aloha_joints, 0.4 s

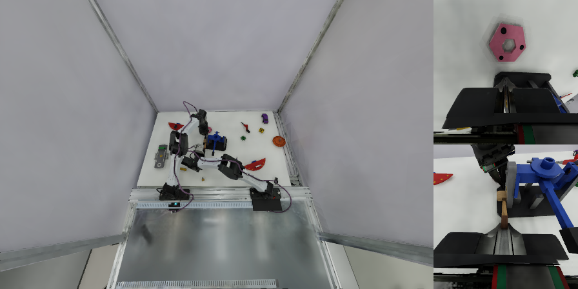R joints 70 146 110 -33 74 67, 322 123 31, 93 -24 -26, -25 -97 3, 16. L joints -19 141 121 -53 8 -27, 473 96 27, 23 -23 -95, 8 -96 25, 0. Camera -146 2 970, 49 1 -87, -1 -100 -2
[-0.337, 2.464, 2.113, -0.924, 0.139, -0.464, 0.00, 1.217, 2.555, 1.926, -0.584, 1.296, 1.169, 0.18]

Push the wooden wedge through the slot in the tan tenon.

[-0.336, 2.471, 2.090, -0.903, 0.144, -0.462, 0.00, 1.215, 2.551, 1.927, -0.576, 1.303, 1.167, 0.00]
